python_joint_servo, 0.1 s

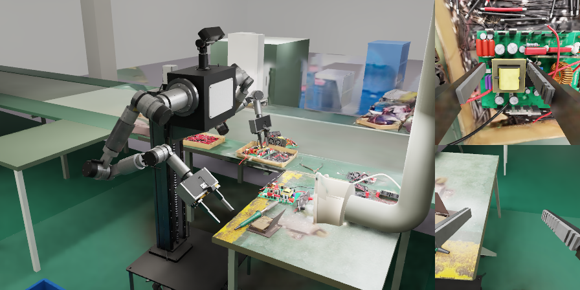R joints 65 -69 -68 -138 29 64 2, 402 -408 167, 79 -1 -61, -1 -100 1, 92. L joints -54 -84 21 -134 -53 108 50, 151 594 57, 25 -6 -97, -22 -97 0, 52. Torso joints 621. Base. Camera 949 -1444 851, -45 82 -34, 88 48 0
right.servo_j([1.134, -1.208, -1.185, -2.402, 0.498, 1.117, 0.032])
right.gripper.move(0.092)
left.servo_j([-0.947, -1.465, 0.369, -2.334, -0.933, 1.893, 0.875])
left.gripper.move(0.052)
torso.move(0.621)
base.move(0.000, 0.000, 0.000)

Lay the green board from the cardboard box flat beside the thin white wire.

left.servo_j([-0.947, -1.482, 0.390, -2.318, -0.907, 1.866, 0.895])
left.gripper.move(0.044)
